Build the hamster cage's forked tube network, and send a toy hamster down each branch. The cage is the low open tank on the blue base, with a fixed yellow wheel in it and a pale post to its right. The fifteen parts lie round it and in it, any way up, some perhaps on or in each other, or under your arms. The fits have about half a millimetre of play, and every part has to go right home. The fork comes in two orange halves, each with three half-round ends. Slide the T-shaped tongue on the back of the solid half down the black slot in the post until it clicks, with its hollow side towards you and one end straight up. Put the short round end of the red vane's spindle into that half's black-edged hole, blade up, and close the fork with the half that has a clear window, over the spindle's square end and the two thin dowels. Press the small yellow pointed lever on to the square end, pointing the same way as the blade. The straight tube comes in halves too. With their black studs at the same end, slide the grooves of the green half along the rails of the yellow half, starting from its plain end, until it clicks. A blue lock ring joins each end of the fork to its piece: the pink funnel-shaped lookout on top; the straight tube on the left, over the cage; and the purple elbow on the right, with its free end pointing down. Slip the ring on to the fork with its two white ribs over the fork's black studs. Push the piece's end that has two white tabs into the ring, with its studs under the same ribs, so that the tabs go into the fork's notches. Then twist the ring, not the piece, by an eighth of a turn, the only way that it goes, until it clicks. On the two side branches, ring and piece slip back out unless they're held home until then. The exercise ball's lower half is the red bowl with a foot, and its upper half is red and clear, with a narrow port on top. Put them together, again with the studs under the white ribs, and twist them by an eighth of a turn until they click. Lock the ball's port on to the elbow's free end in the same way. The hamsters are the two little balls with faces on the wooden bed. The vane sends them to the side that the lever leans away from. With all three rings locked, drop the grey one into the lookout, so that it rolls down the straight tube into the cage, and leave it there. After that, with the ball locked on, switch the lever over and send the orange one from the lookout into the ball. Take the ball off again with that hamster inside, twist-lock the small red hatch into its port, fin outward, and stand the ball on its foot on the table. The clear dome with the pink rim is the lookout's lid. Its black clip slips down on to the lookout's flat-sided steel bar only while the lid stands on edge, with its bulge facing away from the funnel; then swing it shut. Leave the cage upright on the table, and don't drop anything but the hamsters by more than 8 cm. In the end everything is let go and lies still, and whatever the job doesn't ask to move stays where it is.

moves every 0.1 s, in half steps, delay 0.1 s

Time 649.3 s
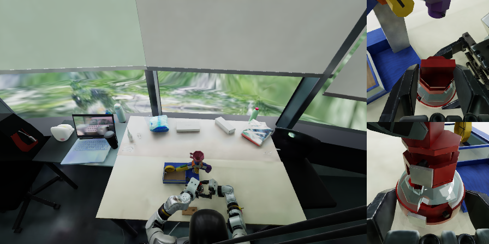C545 R524746352406526520520500598067e566719301 L525731354547550573584499446033e470722299

L500514498498500502490
L500512498
L500516498
L500512498
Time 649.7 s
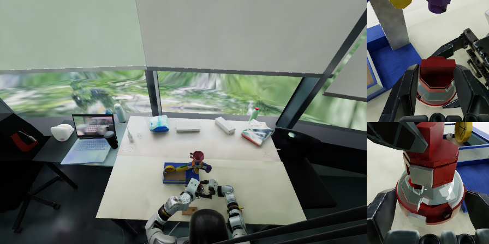C545 R524746352406527519520500598067e566719301 L525733354547550573584499446033e469723299

L498510498
L498510496
L498510496
L498510496
